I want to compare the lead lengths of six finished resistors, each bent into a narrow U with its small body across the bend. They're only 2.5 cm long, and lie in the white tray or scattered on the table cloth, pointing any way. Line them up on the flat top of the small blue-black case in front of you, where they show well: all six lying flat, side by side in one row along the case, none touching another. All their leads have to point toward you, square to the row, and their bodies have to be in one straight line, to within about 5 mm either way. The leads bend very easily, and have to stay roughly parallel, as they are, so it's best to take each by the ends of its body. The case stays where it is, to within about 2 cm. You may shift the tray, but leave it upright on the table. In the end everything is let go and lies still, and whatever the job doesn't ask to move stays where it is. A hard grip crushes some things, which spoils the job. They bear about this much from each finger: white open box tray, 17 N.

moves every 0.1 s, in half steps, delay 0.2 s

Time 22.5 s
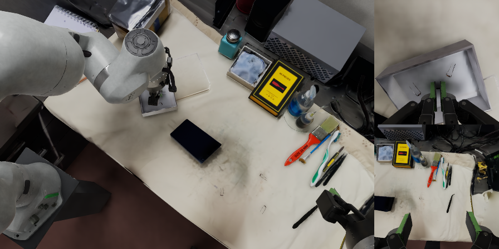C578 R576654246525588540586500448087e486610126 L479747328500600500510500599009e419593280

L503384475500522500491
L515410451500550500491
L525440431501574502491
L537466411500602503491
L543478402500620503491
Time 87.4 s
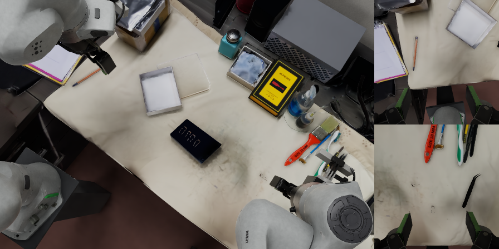C578 R568719249507599509583499445087e510585165 L445691331500600500574500433087e376586241

R455582471490504507500e542502574
R472544486497504502500e522502539
R483518498
R488504501
R490500503
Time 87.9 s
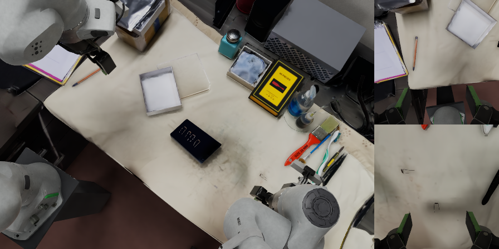C578 R560739242499600498583499444087e521584183 L445691331500600500574500433087e376586241

R490500503
R490500500
R492500496
R495500496
R499498498
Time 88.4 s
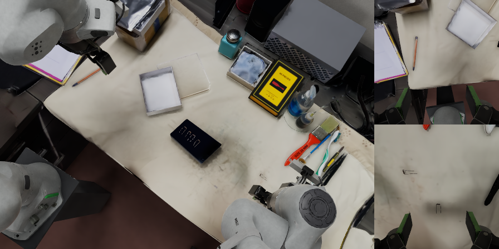C578 R559740243500600499582499443087e521584183 L445691331500600500574500433087e376586241

R500496500
R500496500
R500496500
R500496500
hold
hold
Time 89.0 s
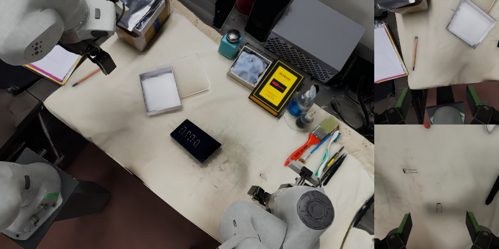C578 R558740242501600500582499443087e521584183 L445691331500600500574500433087e376586241

hold
hold
hold
hold
R499500498498500501460
R499502498498500501460
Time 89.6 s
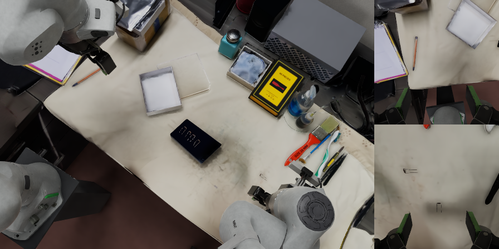C578 R558739242501600500582500443087e521584183 L445691331500600500574500433087e376586241

R499504498498500501460
R500504497498500501460
R500506497498500501470
R500506497498500501478
R500518497498498501494
